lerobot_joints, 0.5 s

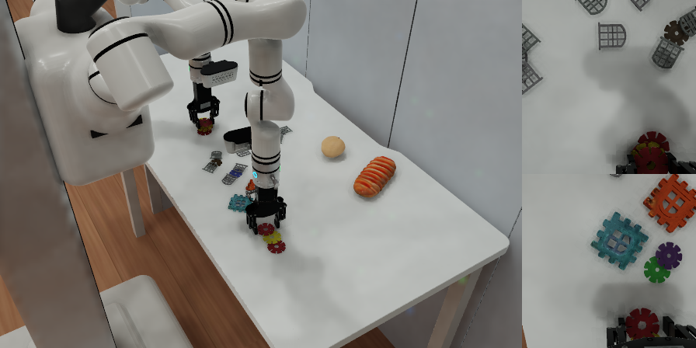R joints 98 98 -41 85 -45 7 -23, 270 -163 15, 1 0 -100, 98 -18 1, 48. L joints -52 -80 157 68 95 54 -130, 328 259 24, 0 0 -100, -100 0 0, 39. Camera -185 -890 909, 39 65 -65, 86 -52 0
{"right_j1.pos": 98.3, "right_j2.pos": 97.8, "right_j3.pos": -41.4, "right_j4.pos": 84.8, "right_j5.pos": -45.1, "right_j6.pos": 6.6, "right_j7.pos": -23.4, "right_grip.pos": 78, "left_j1.pos": -52.0, "left_j2.pos": -80.3, "left_j3.pos": 157.4, "left_j4.pos": 68.2, "left_j5.pos": 95.1, "left_j6.pos": 54.3, "left_j7.pos": -129.7, "left_grip.pos": 63}

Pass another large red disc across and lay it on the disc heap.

{"right_j1.pos": 97.8, "right_j2.pos": 98.1, "right_j3.pos": -41.5, "right_j4.pos": 84.4, "right_j5.pos": -45.1, "right_j6.pos": 6.6, "right_j7.pos": -23.5, "right_grip.pos": 49, "left_j1.pos": -52.0, "left_j2.pos": -80.3, "left_j3.pos": 157.5, "left_j4.pos": 68.1, "left_j5.pos": 95.1, "left_j6.pos": 54.1, "left_j7.pos": -129.6, "left_grip.pos": 92}
